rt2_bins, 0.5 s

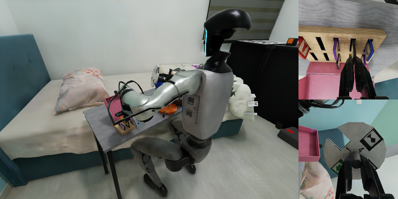R 234 67 326, 23 92 31, -1 -32 95, 15. L 226 283 136, 34 2 -94, -11 99 -2, 4. Camera -272 501 563, 70 -51 -49, -59 -81 0

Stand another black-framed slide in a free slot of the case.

0 128 128 128 128 128 128 255 128 128 124 128 128 128 255
